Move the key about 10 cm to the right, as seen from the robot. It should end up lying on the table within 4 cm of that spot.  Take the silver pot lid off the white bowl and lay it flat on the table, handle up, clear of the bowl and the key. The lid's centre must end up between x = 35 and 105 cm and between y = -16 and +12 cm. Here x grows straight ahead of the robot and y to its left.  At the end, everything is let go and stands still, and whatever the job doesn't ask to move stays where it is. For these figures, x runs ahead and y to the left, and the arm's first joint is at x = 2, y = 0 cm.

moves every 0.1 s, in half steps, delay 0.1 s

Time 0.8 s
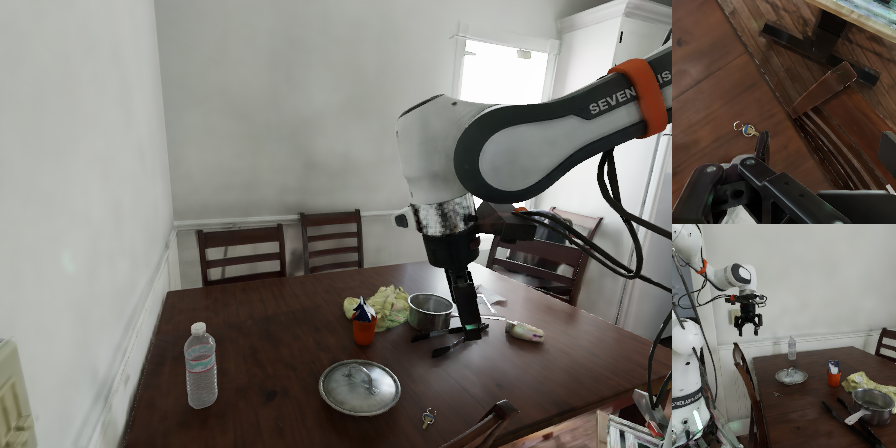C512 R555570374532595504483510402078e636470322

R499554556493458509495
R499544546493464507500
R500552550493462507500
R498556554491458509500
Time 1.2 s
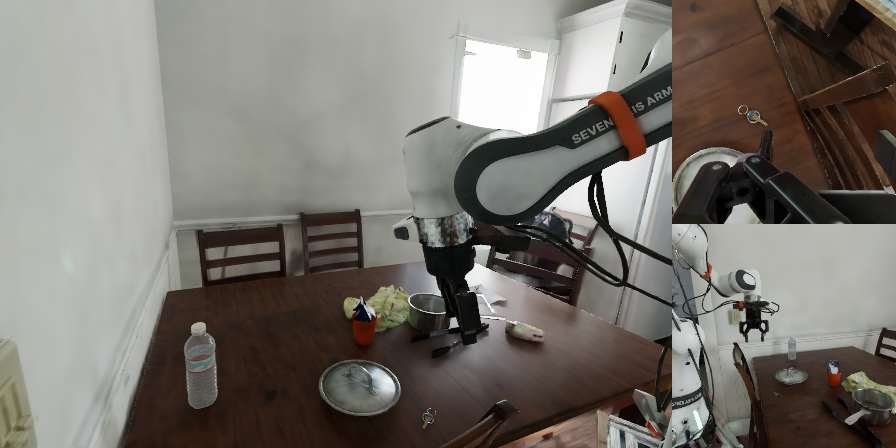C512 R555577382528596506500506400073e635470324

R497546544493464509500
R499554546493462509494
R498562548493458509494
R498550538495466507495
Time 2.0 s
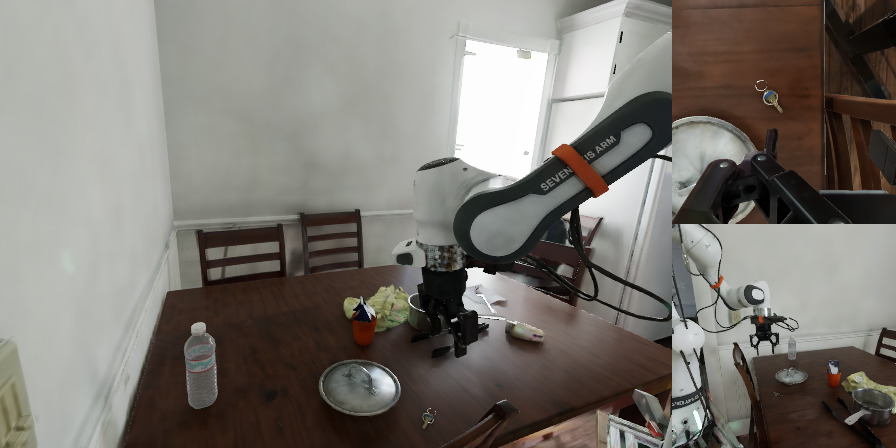C512 R555594395517598507537500407067e629468332

R496572538493458509494
R495558530495466509500
R499566530493462509500
R497574530493458509500
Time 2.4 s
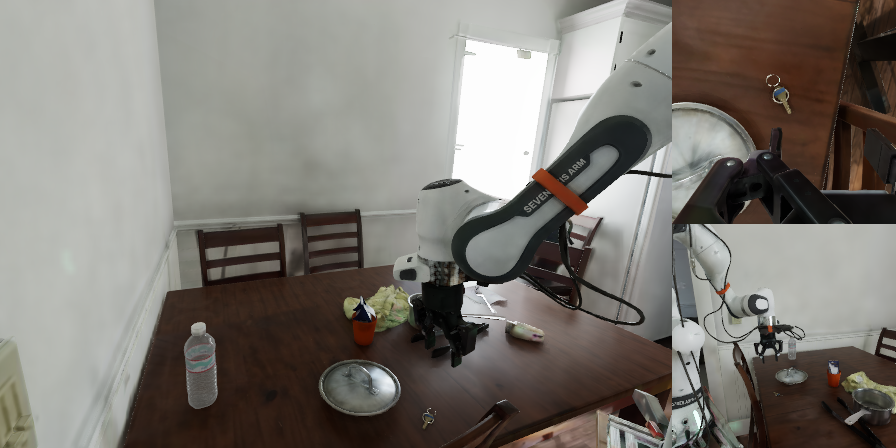C512 R555603400512599506552499415061e623468338

R495558524493466507500
R495570522493464509495
R492578519491460511495
R492564515493468509500
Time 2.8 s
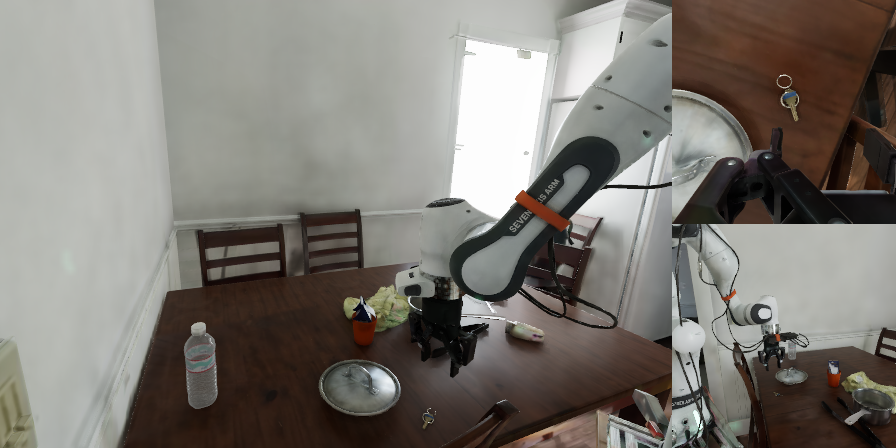C512 R555613403507600505567499426056e616469344

R496570514493466507500
R494568513493466507500
R493564511493466509500
R495560511495474507494
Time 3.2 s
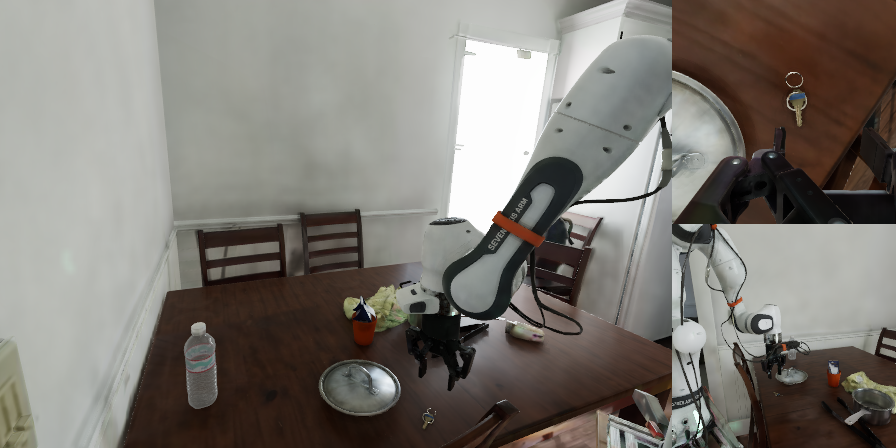C512 R555622404503600502578498438056e607470349

R497552512497480506494
R495542511500486504495
R493534511500488504500
R489526511500492504500
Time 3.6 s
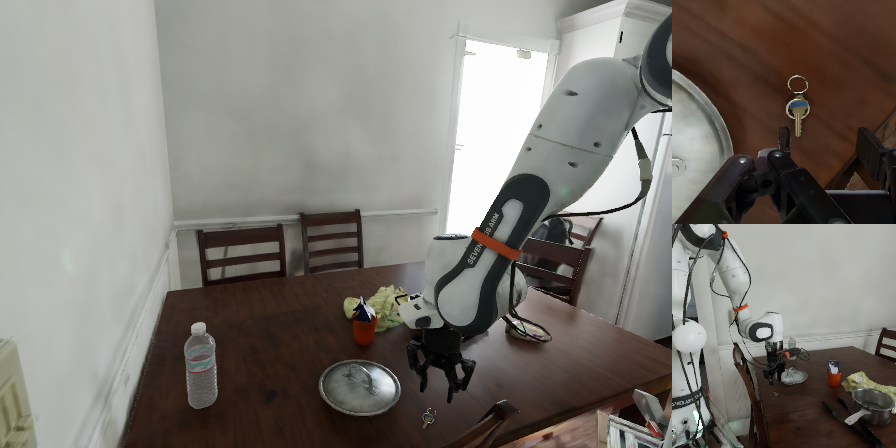C512 R556630404502600500583499444050e600473353

R487522511500492504500
R487520511502492502500
R489520511502494502500
R491520511502494502500
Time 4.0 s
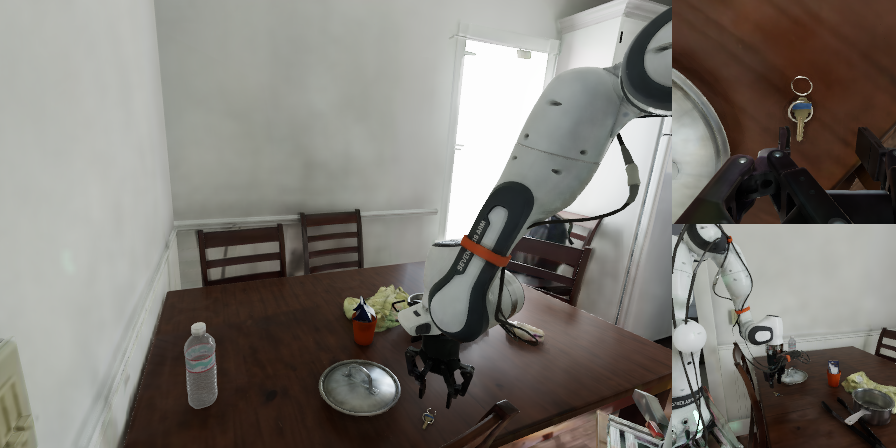C512 R556633404502600500585499447050e596474354

R493514511
R494508513
R494504513
R492500513
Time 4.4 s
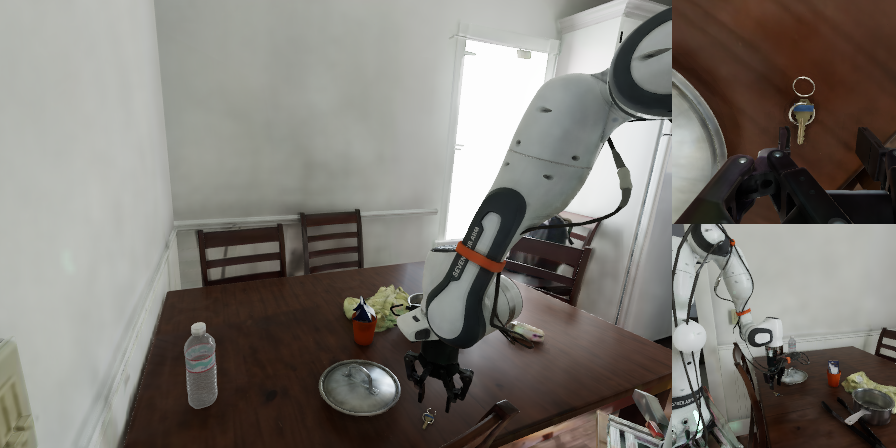C512 R555634404502600500585498448050e594475355

R492500513
R495500509
R497500508
hold
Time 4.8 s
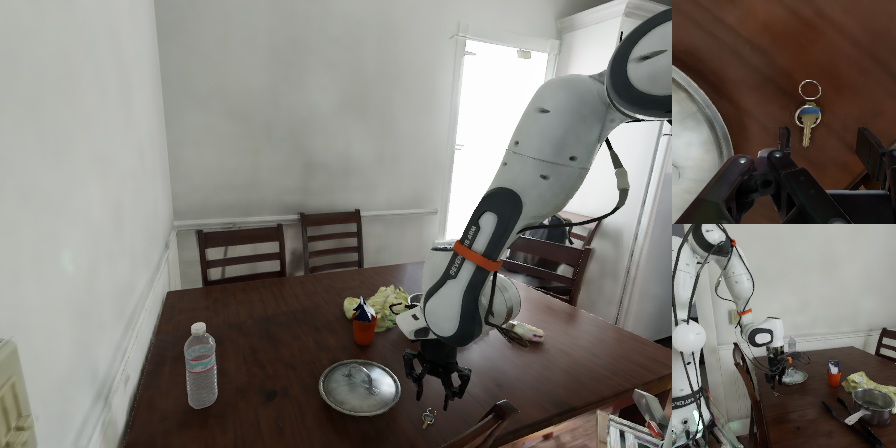C512 R555634406501600500586500449050e594475356

hold
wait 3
R498504502
R496510504
R495512505
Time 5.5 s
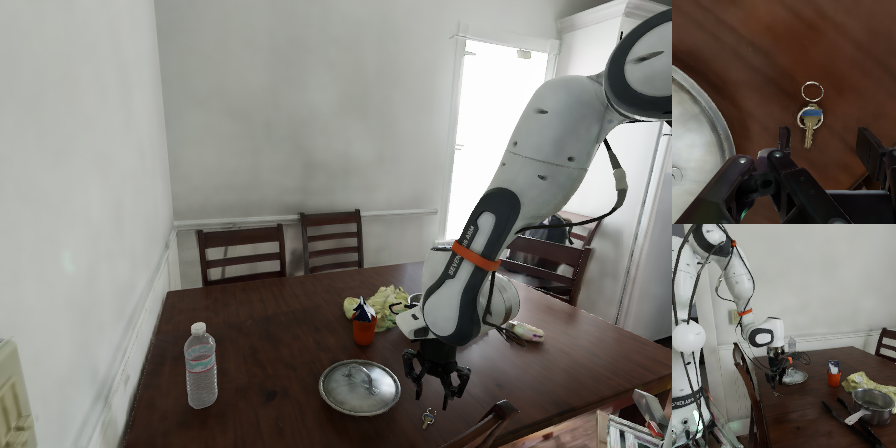C512 R554635406500600500586500449050e593476356

R495516507
R495518509
R497516508
R497516508
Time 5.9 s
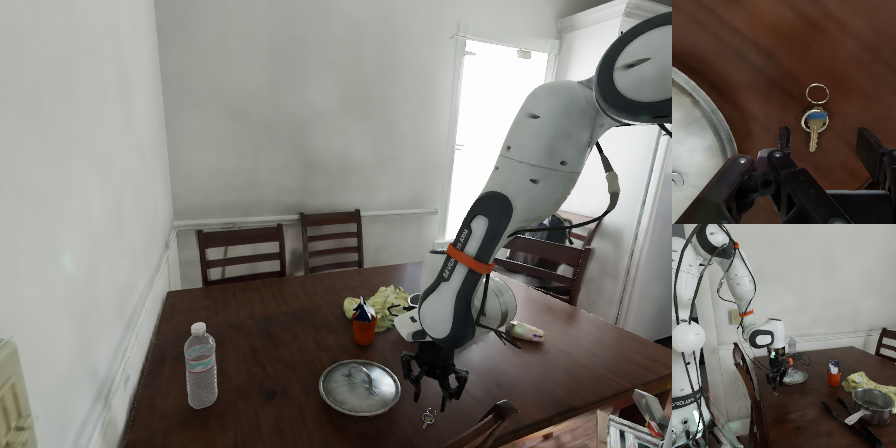C512 R554636407500600500586500449050e592477357

R497518506
R497516506
R498518504
R500518504
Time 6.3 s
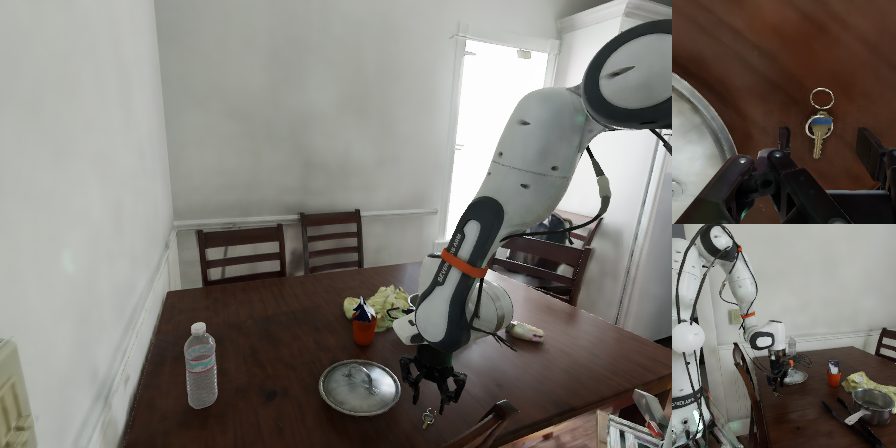C512 R553639407500600500586500449050e589478359

R500516502
R500518502
R500518502
R500516502
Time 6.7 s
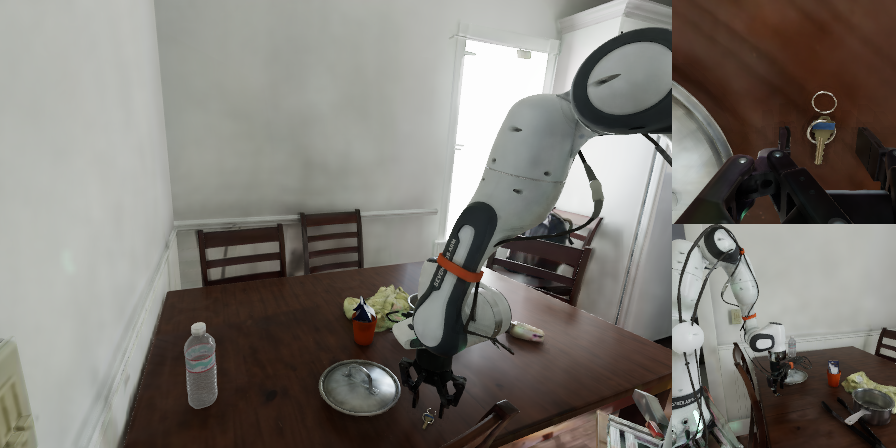C512 R553641407500600500586500449050e587480361

R500518502
R500518504
R498516504
R498518504
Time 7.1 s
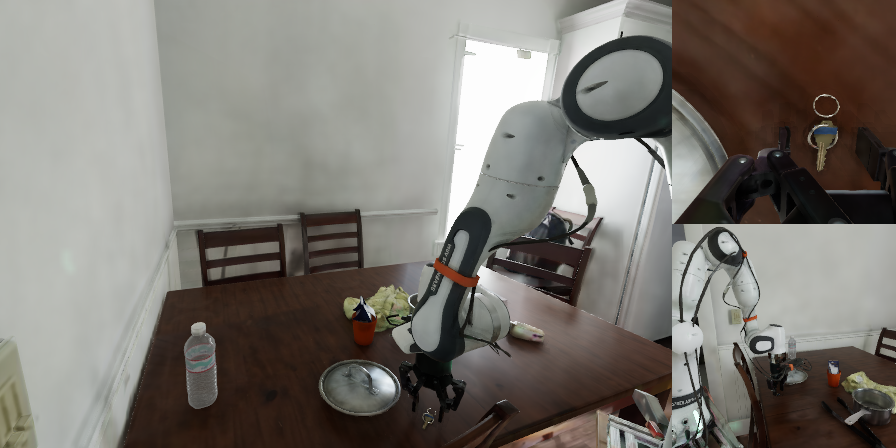C512 R554644407500600500586500449050e586481362

R498518502
R500516502
R500516502
R500516502
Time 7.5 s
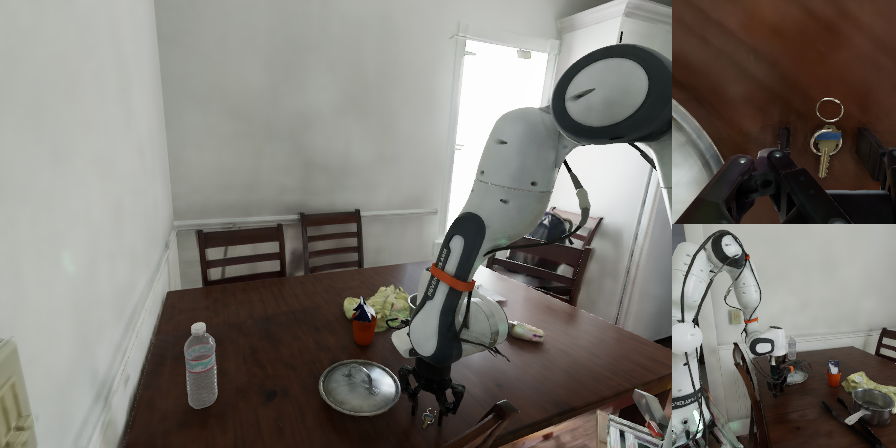C512 R553646407500600500586500449050e584483364

R500516502
R500500500
hold
hold
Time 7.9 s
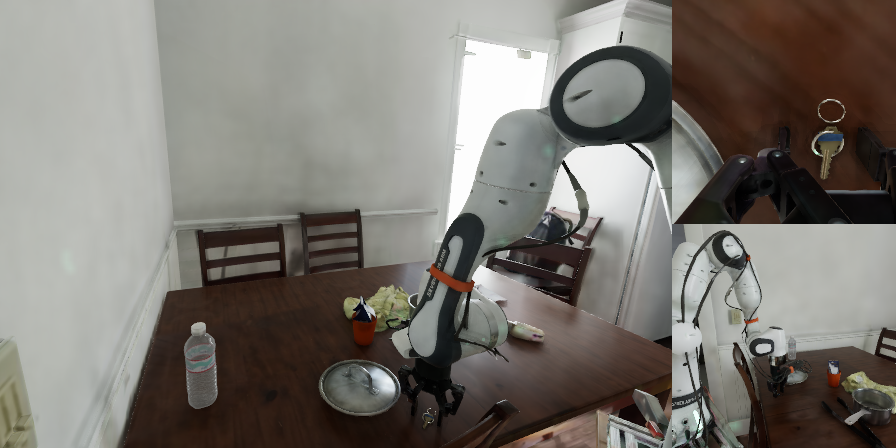C512 R553646407500600500586500448050e585483365

hold
R500498500500500500486
R500496500500500500486
R500496500500500500460
R500500498500500500461
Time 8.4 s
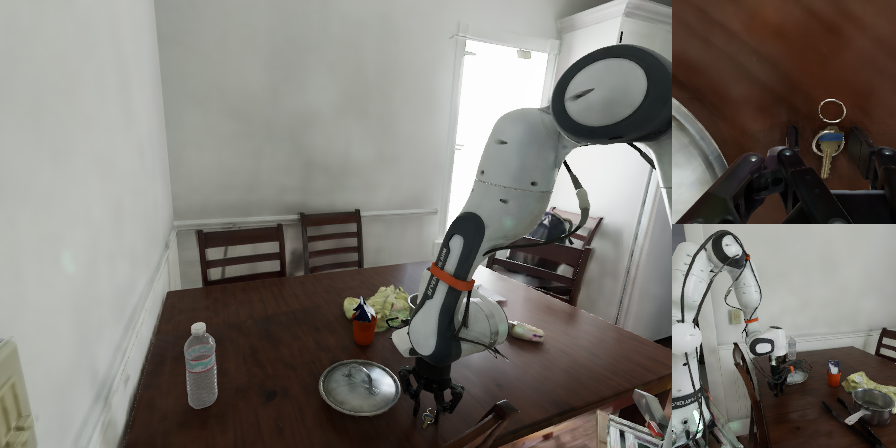C512 R553646408499600501586501448036e585483364

R502500498500500500464
R502498496500500498470
R502496496500500498476
R502496496500500498476
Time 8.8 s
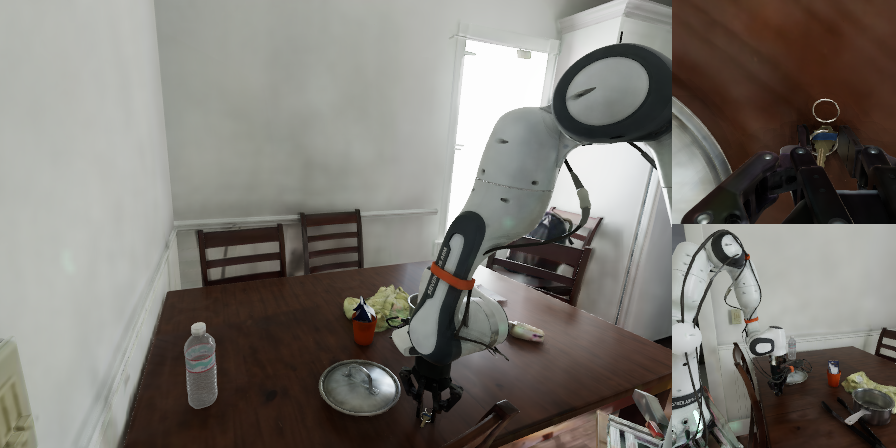C512 R553645408499600501586501448024e585482364

R502496496500500498476
R502496496
R502496496
R504498496
R505498495
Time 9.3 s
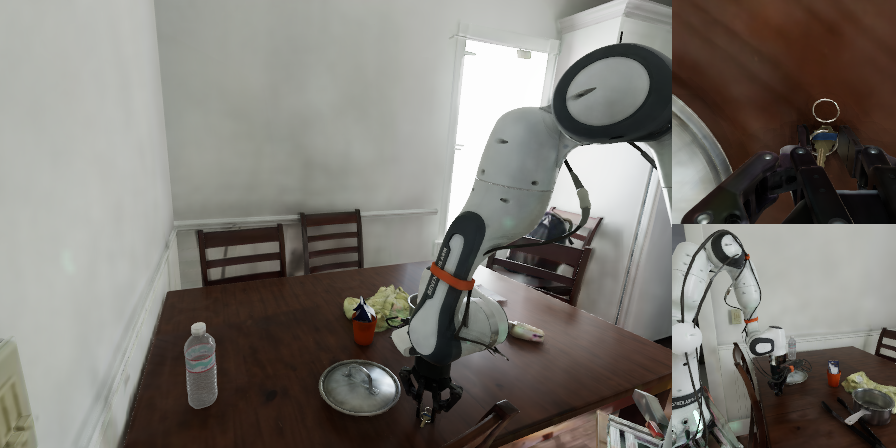C512 R553645408500600501586501449024e585482364

R506474499
R508452501
R524438519
R538432535
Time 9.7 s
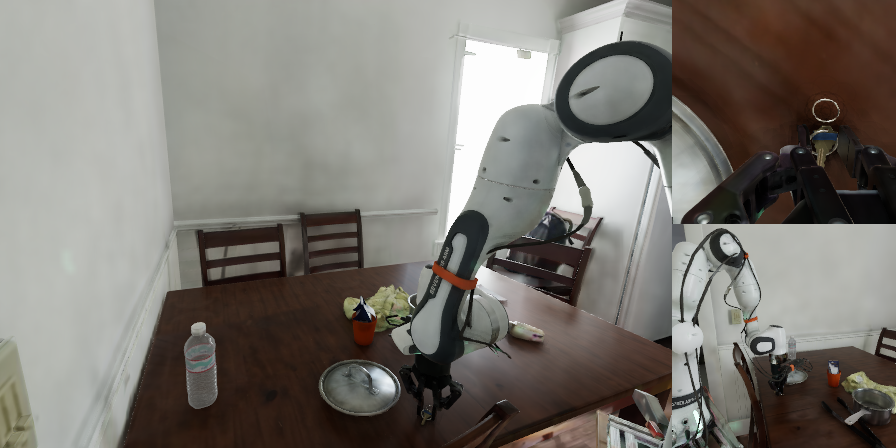C512 R554642409501600502586500449024e587481362

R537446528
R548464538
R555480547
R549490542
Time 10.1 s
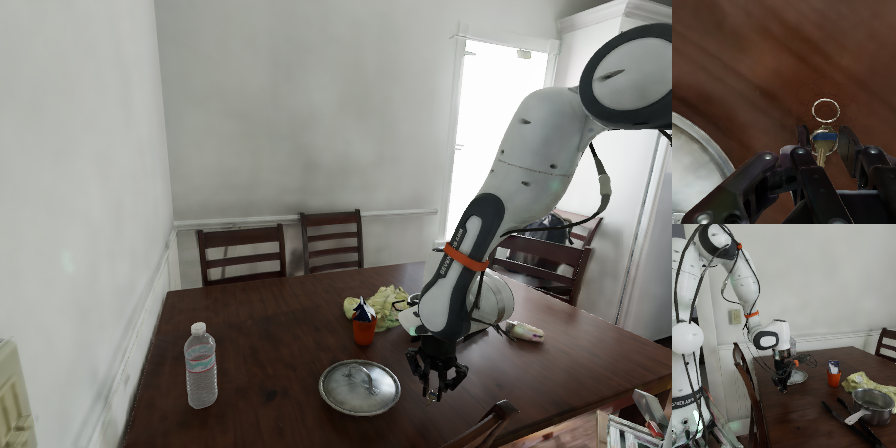C512 R559637416501600502585501447021e592478361

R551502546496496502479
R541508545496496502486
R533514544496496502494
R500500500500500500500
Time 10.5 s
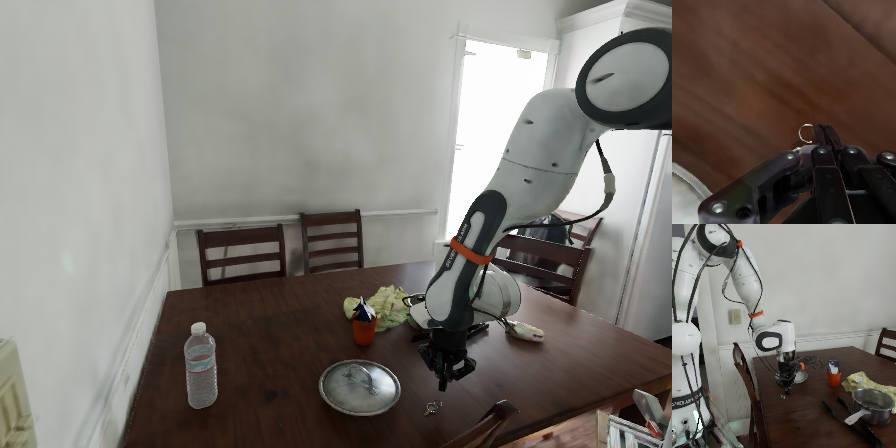C512 R567636422501600502585500447000e594478363

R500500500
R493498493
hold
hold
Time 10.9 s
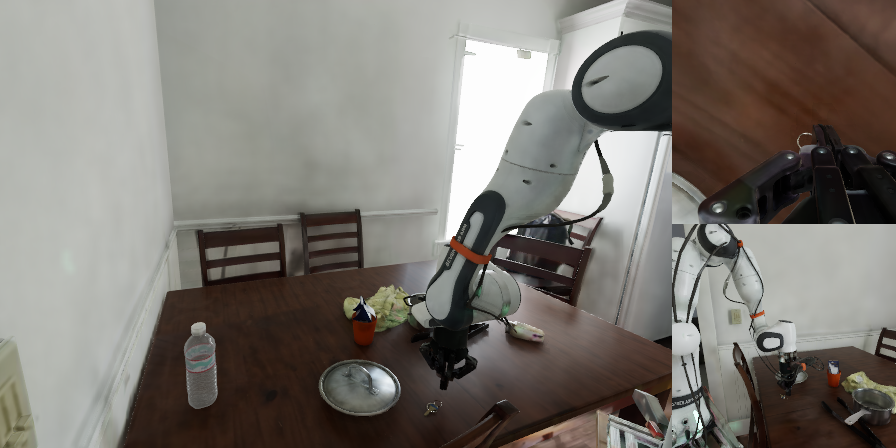C512 R567637422501600502585500447000e594478364

hold
R489504489500510502524
R478510479498518502524
R471514472498522502521
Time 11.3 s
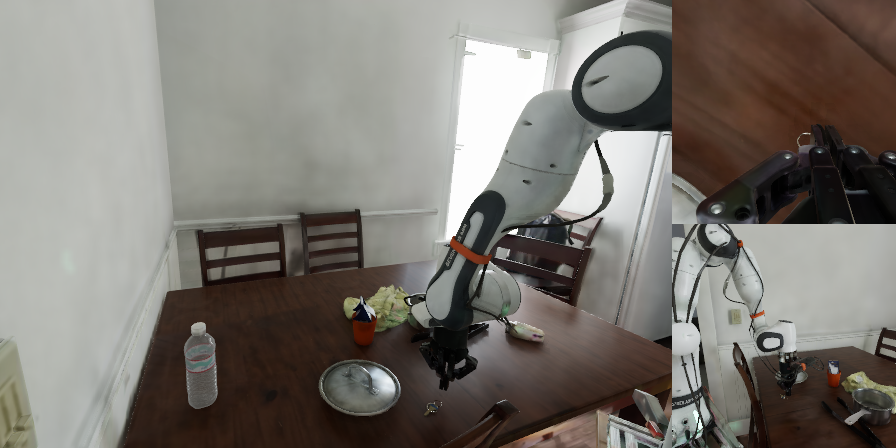C512 R567637421501600502583500445011e594478363

R465516470498522502539
R467518472498520502531
R473518477500516502524
R476516481500514502515
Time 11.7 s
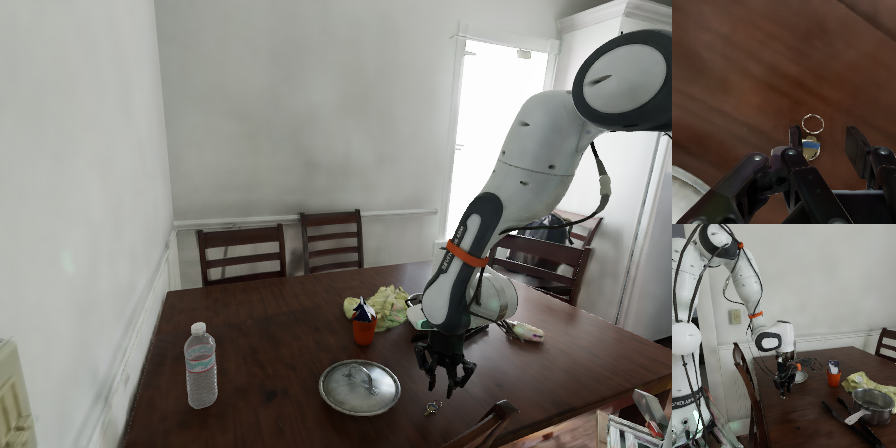C512 R563638417501600500578499437043e592478363

R478516485500514502507
R477516489502514504500
R477516489502514504500
R481514494502510502500
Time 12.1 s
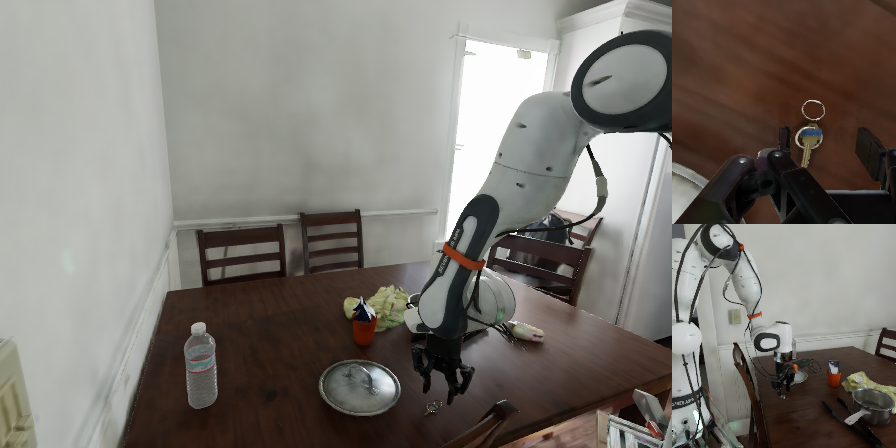C512 R561639415501600499574499433050e591479363

R484512496502508502500
R488510501
R490508503
R490508503
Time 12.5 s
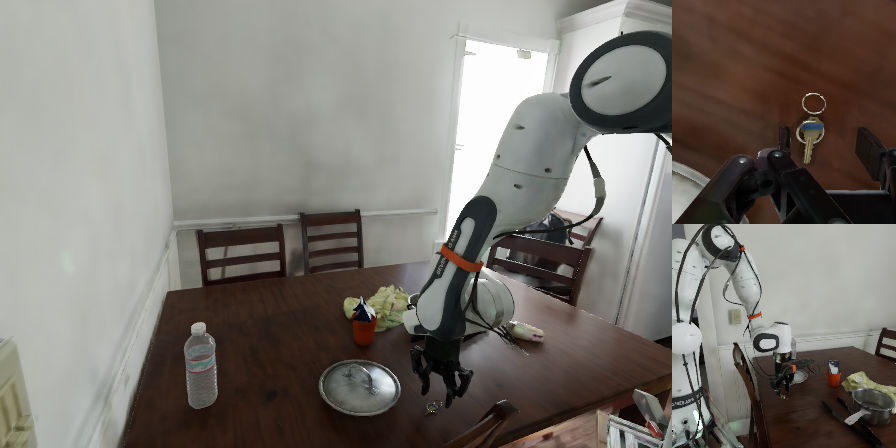C512 R560639414501600499572499431050e590479363

R490508503
R492508501
R494508501
R498504504
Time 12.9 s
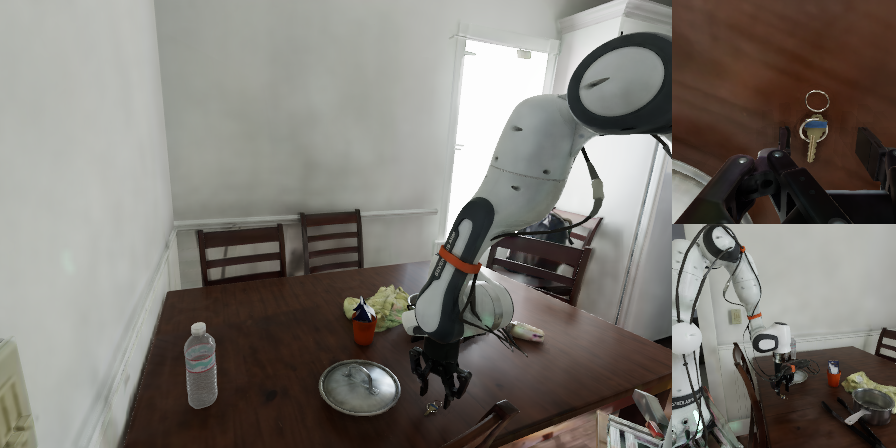C512 R559640414500600500571500430050e590479363

R497502506
R499500506
R500498504
hold
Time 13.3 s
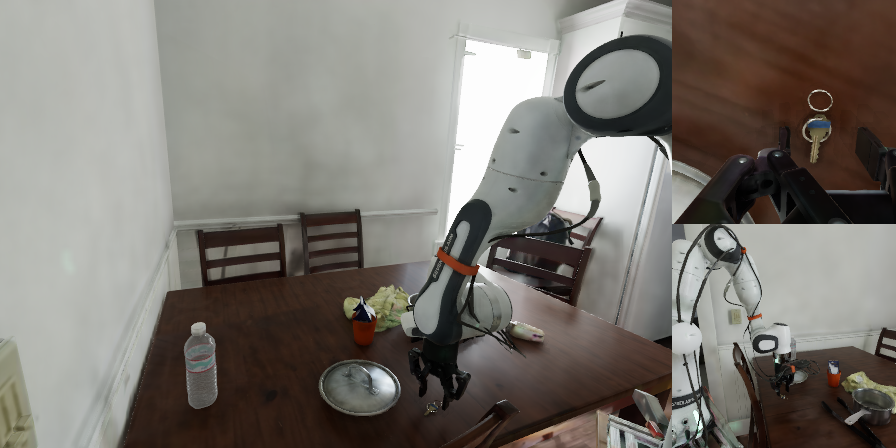C512 R559641414500600500571501430050e589480363

hold
hold
hold
hold
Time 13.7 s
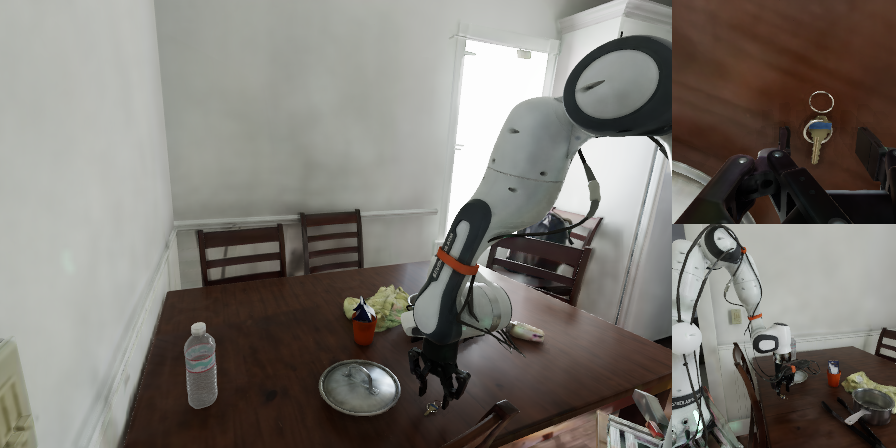C512 R559641414500600500571501430050e589480363

hold
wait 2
R500506500
R502514502
R502514504
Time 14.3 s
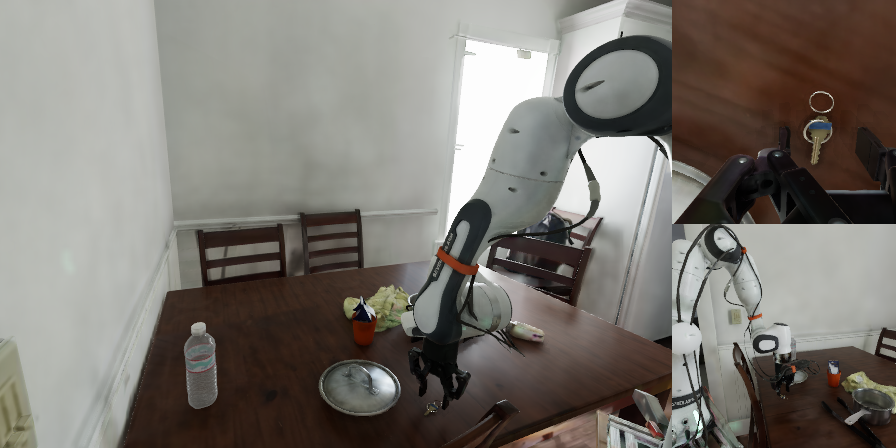C512 R559641414499600500572501430050e589480364

R501518506500502500500
R499522506
R499522506
R499524506
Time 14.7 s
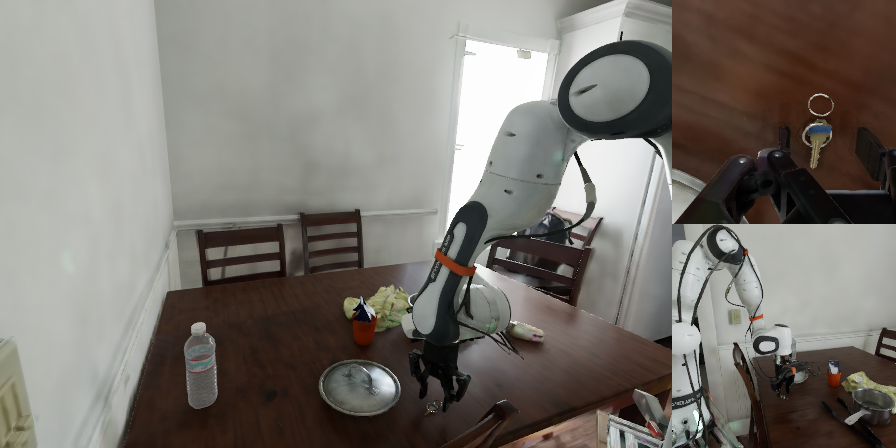C512 R559643414499600499571500430050e588481365

R499524506
R499522508
R499516508
R499512508
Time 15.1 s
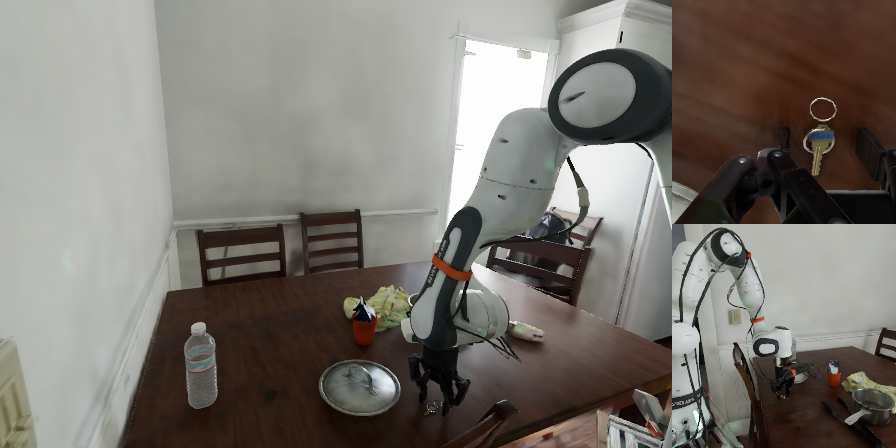C512 R559645414499600499571500430050e587483367

R497508506
R497504506
R498504504
R500504504
R500504504
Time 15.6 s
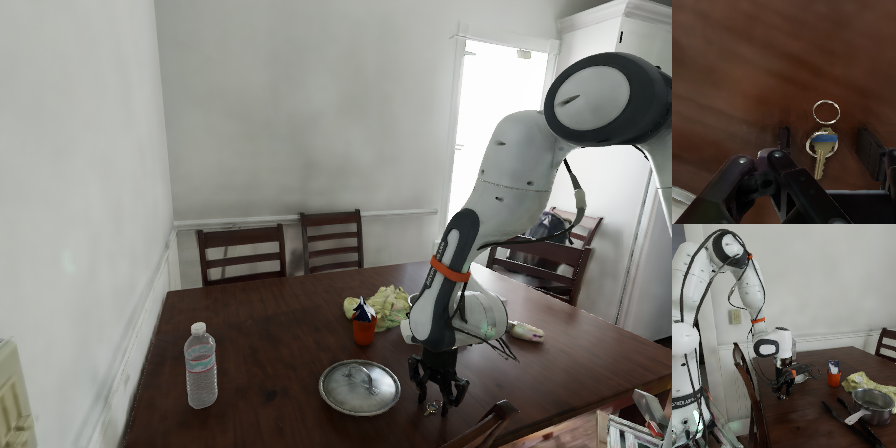C512 R559646415499600500571500430050e586483368

R500504502
hold
hold
R500500500500502498486
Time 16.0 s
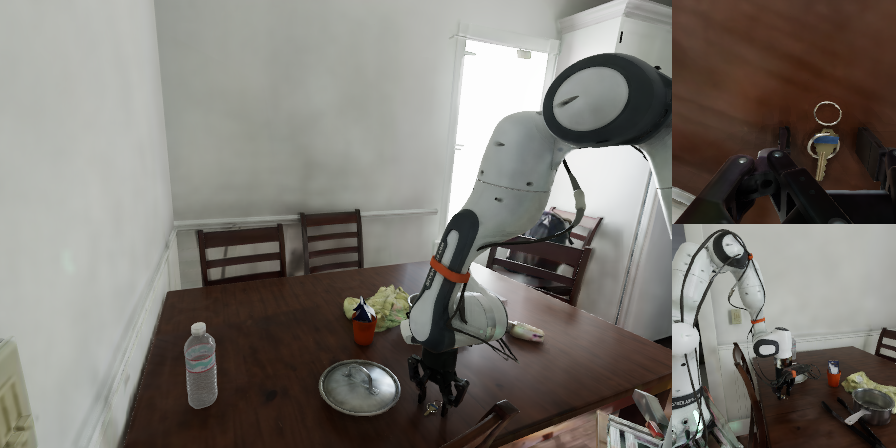C512 R559646415499600500571501429050e586483368

R500498500500502498486
R500500500500500500500
R500500500500500500509
R500500500500500500512
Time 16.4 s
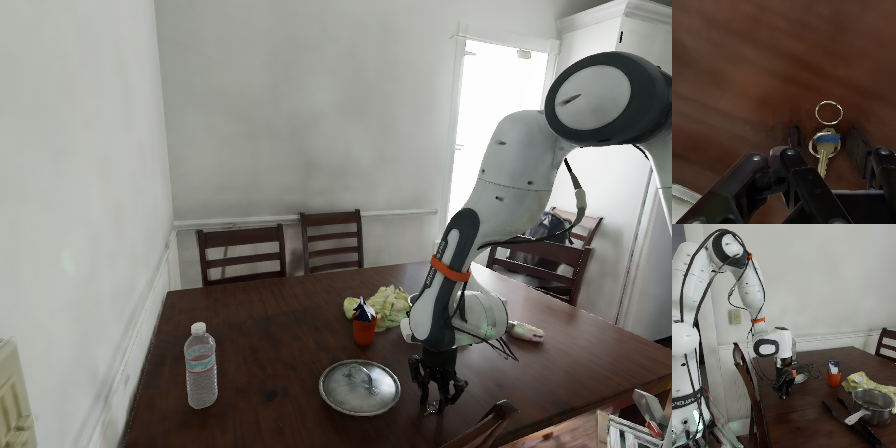C512 R559646415499600500571501429038e587483368

R500500500500500500509
hold
hold
hold
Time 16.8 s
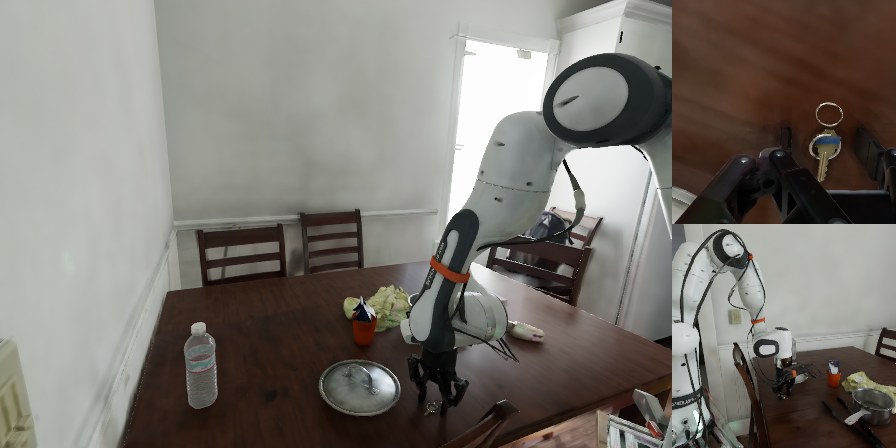C512 R559646415499600500571501429047e586483368

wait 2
R500496498500500500489
R500496498500500500489
R500496498500500500460
R502498496498500500464
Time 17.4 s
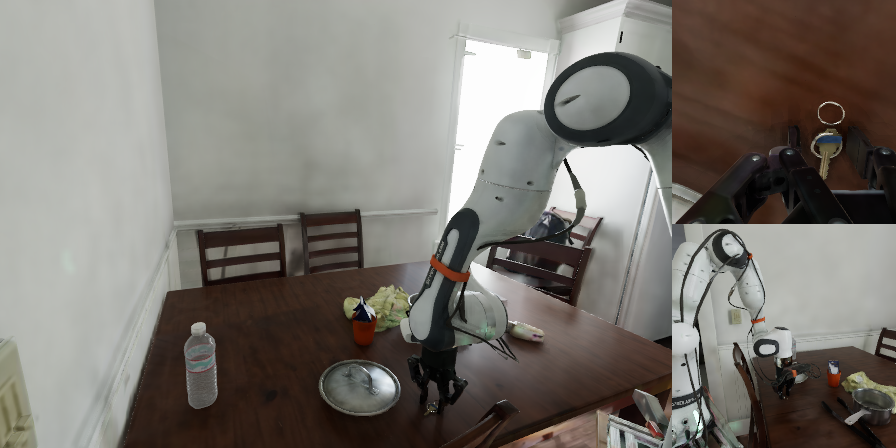C512 R558645416499600501571501429036e587483368

R502498496498500500464
R502500496498500500473
R502502496498500500476
R502502496498500500476
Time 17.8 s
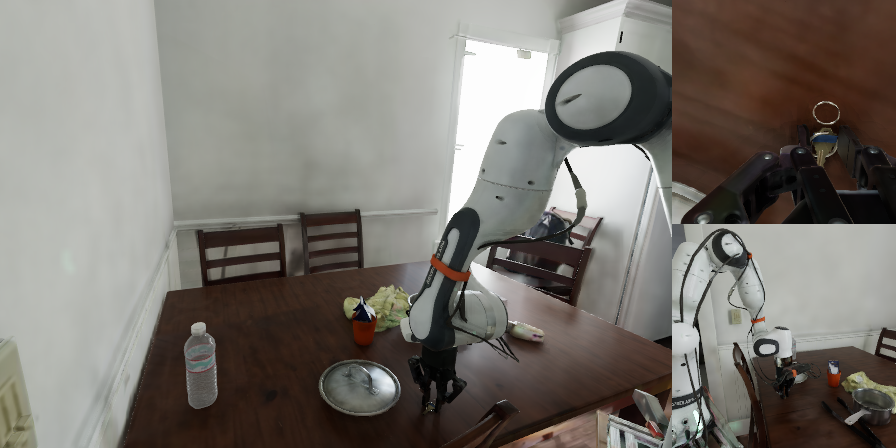C512 R558645416499600501571501429024e587483368

R502500496498500500476
R502500496
R502500496
R502500496
R502500496
R502500496
R502500496
R502500496
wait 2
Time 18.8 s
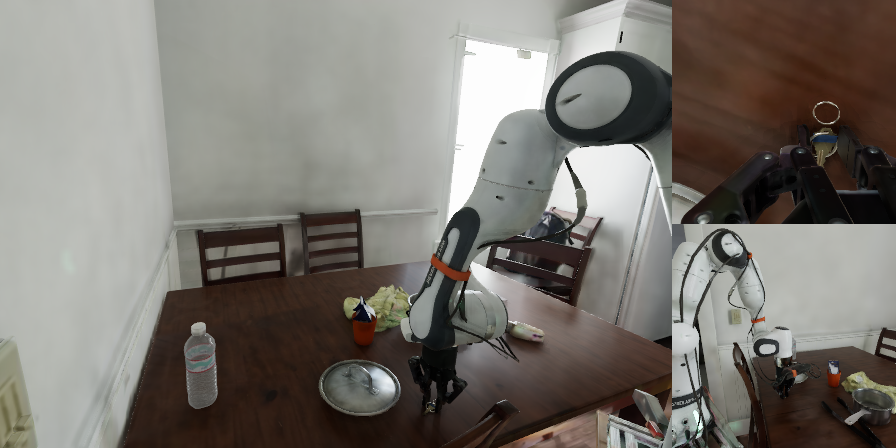C512 R559645415499600500571501429024e587483368

hold
hold
R504482502
R509464507
R525462527
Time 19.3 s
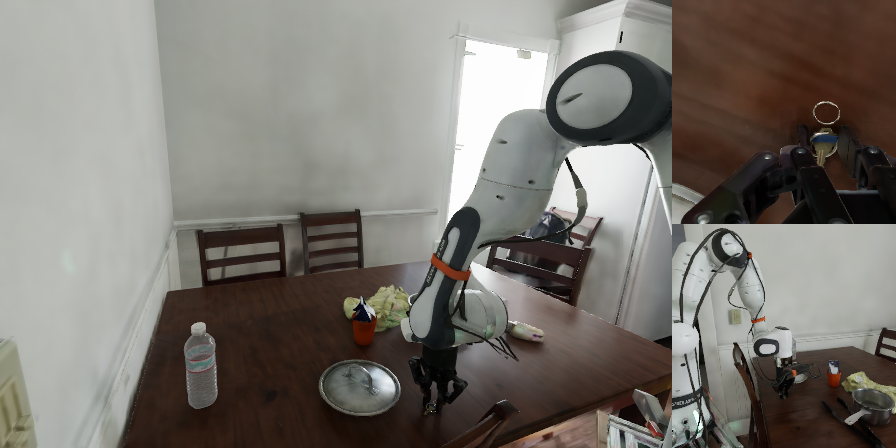C512 R559645415499600498571499429024e588482368

R539462547
R535470544
R537480545
R533486542
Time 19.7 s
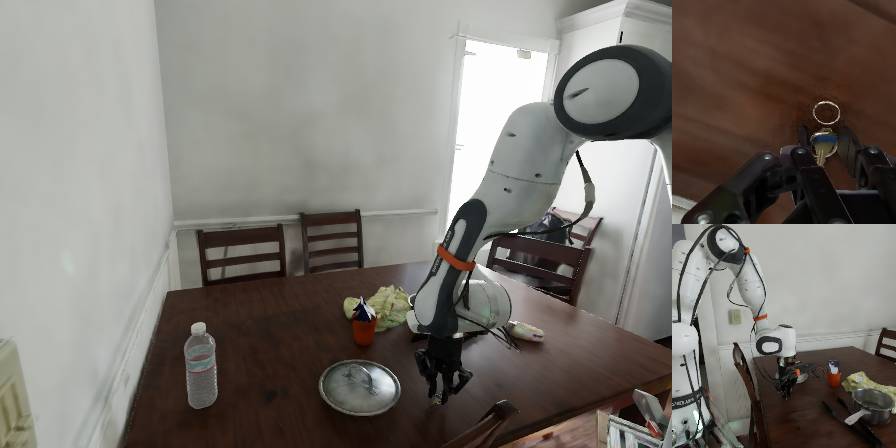C512 R564642419499600498570499429024e591481368

R529490542
R523490541
R516498536
R508502531
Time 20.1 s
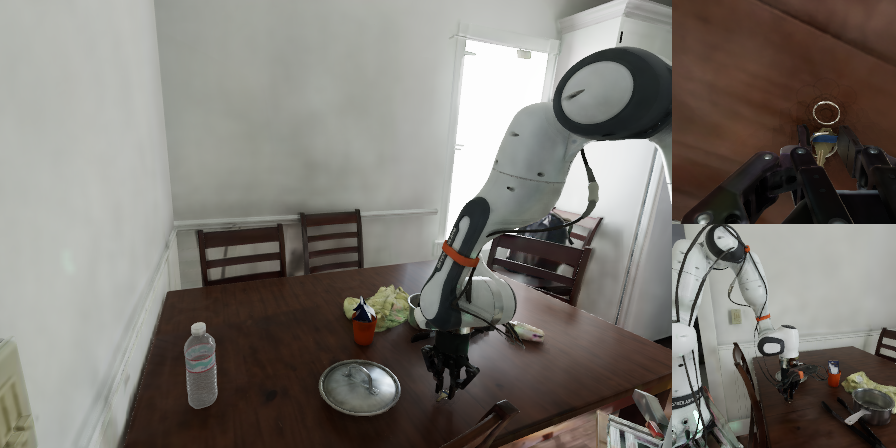C512 R569642423499600498570499429024e593481369

R503510529
R499514526
R497520526
R495520526
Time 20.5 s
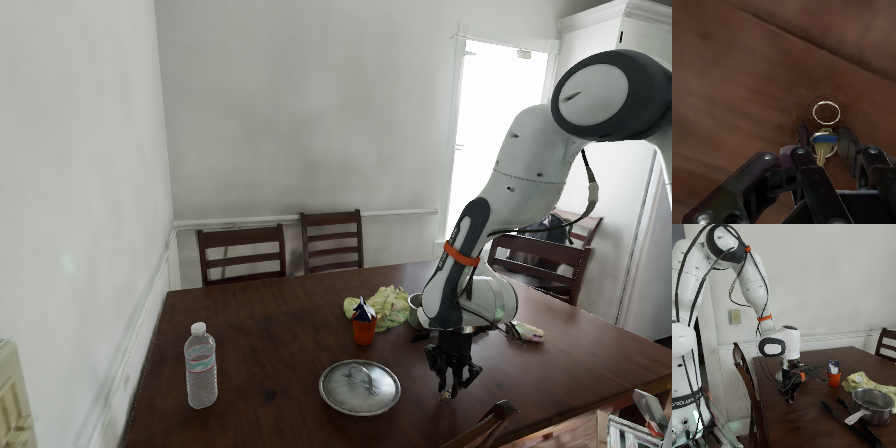C512 R570643423499600498571499429024e593481370

R493516525506500501490
R491510527508500501490
R489506527508500501490
R489504527508500501490
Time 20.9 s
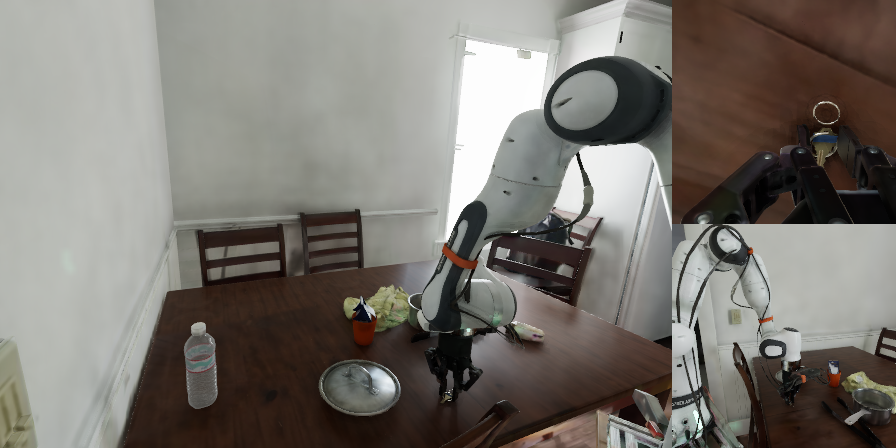C512 R571645423499600496571498430024e592483372

R491502525508500501490
R491502525508500501490
R491502521508500501490
R494504513
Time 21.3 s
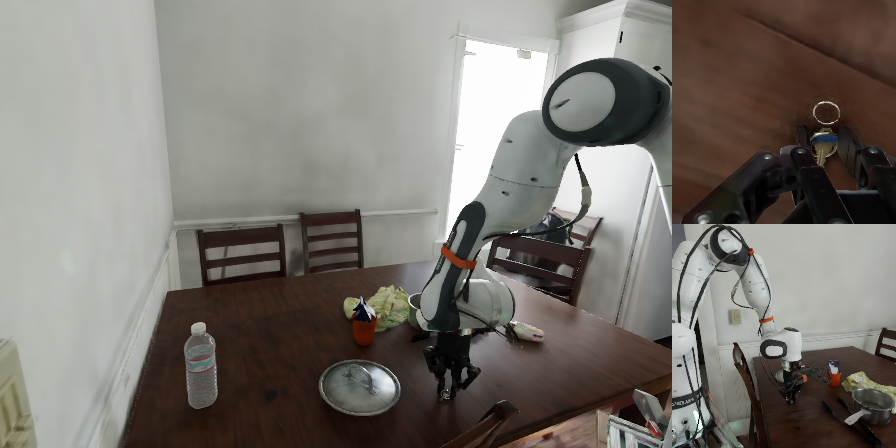C512 R570645425499600498571500430024e592483372

R497504506
hold
hold
hold
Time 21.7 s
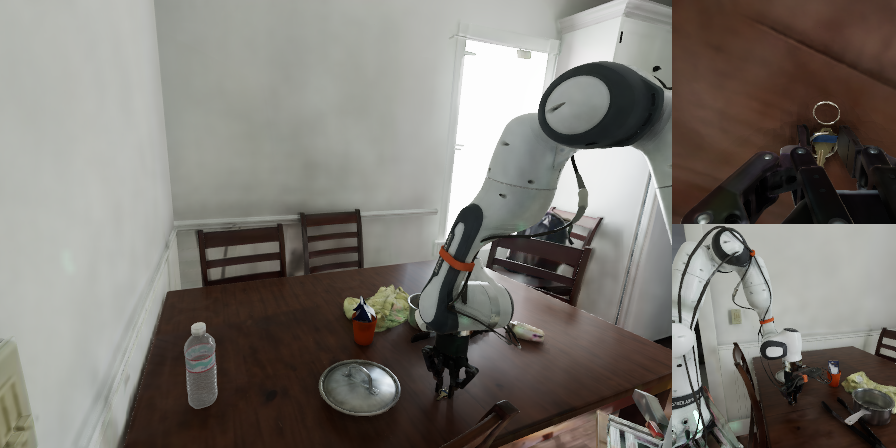C512 R570645427499600500571501430024e591484373

hold
R498498498500500500515
R498498498500500500515
R500498498500500500515
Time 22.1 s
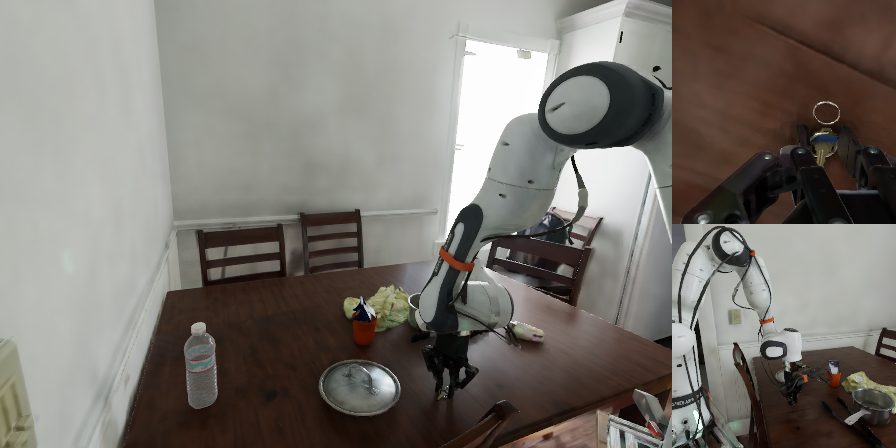C512 R570645427499600500571501430030e591484373

R500498498500500500508
hold
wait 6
R500468500
R500440500
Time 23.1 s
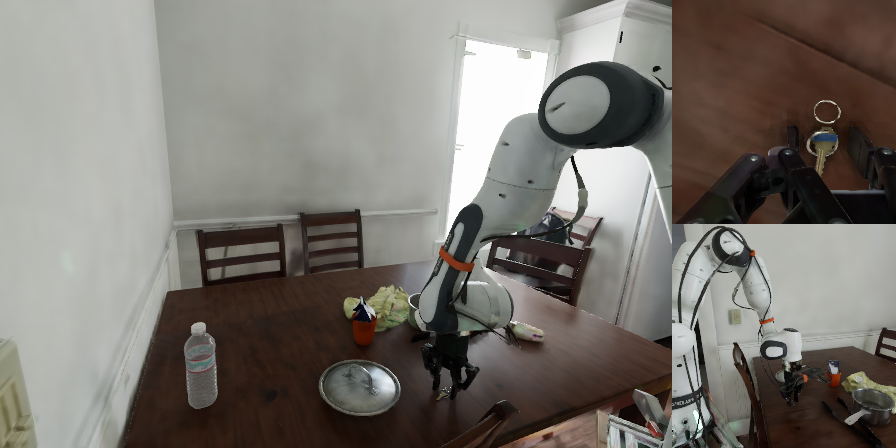C512 R569645427499600501571501430038e592483372

R502416498498516500500
R505402493496534500500
R504398484496548500500
R502400480496554500500
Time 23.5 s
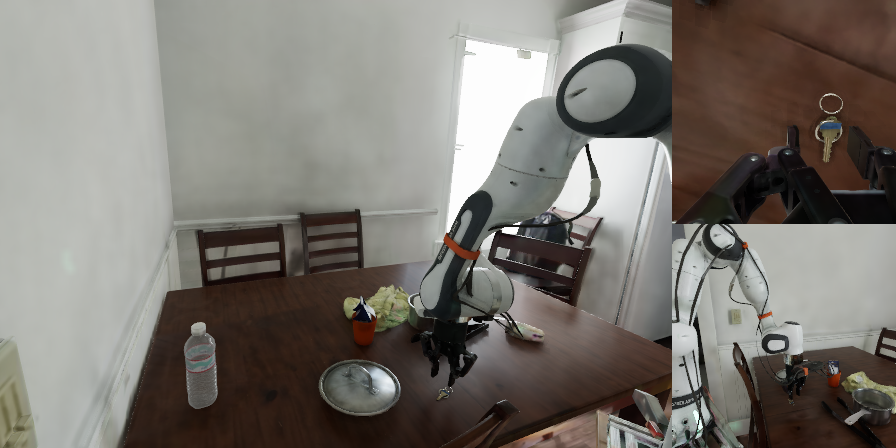C512 R568636429499600502565502424038e595479367

R491408477496556500500
R481414476496558500500
R465430476496558498500
R454444479496558498500
